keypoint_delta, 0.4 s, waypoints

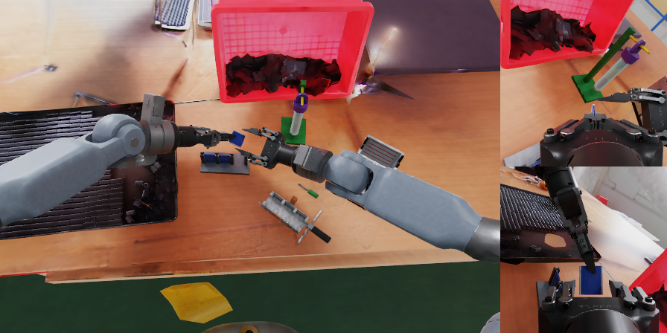R -14 772 443, -77 39 50, 36 -39 85, 50. L -37 761 448, 74 57 35, 66 -53 -53, 3. Camera 901, 1 90 43, 100 -1 0

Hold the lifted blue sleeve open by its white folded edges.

R494503503499499500500500500 L500500500497503502503498498
